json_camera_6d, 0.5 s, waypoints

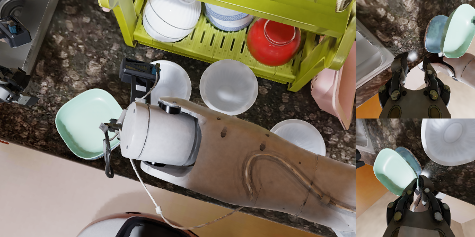R -102 18 731, -33 -3 94, 93 17 33, 4. L -307 -50 742, 44 23 87, 67 56 -49, 35. Camera 812, 0 -20 -98
{"right": {"position": [-0.102, 0.018, 0.731], "rotation": [0.169, -0.985, 0.029, 0.929, 0.170, 0.330], "gripper": 0.004}, "left": {"position": [-0.307, -0.050, 0.742], "rotation": [0.602, -0.793, -0.091, 0.668, 0.563, -0.486], "gripper": 0.035}}

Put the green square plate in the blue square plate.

{"right": {"position": [-0.114, 0.019, 0.748], "rotation": [0.166, -0.986, -0.020, 0.935, 0.151, 0.322], "gripper": 0.000}, "left": {"position": [-0.307, -0.050, 0.742], "rotation": [0.602, -0.793, -0.092, 0.668, 0.563, -0.486], "gripper": 0.036}}
